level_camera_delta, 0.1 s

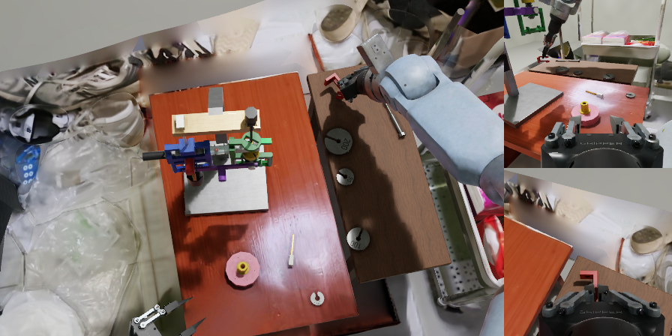R 185 1302 594, -28 87 40, 81 -1 59, 5. L -105 1259 121, 76 36 55, 57 6 -82, 43. Camera 1352, 0 95 30, 100 0 0

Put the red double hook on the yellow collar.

R493476485498502503495 L507487510506507504497
